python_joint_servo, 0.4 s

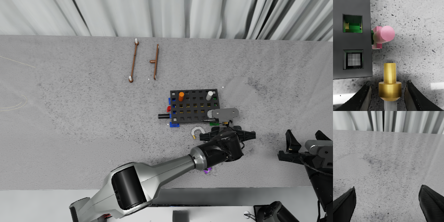R joints -51 32 -28 58 49 -74, 226 -331 160, 92 -8 -38, -4 -99 10, 69. L joints -67 122 -104 23 53 -81, 278 -153 20, 50 -23 -84, 0 -97 26, 37. Camera 61 52 740, 37 0 -93, 2 -100 0
right.servo_j([-0.883, 0.556, -0.496, 1.004, 0.862, -1.284])
right.gripper.move(0.069)
left.servo_j([-1.172, 2.136, -1.822, 0.394, 0.931, -1.421])
left.gripper.move(0.037)

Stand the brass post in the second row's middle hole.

right.gripper.move(0.070)
left.servo_j([-1.174, 2.142, -1.830, 0.394, 0.929, -1.424])
left.gripper.move(0.036)
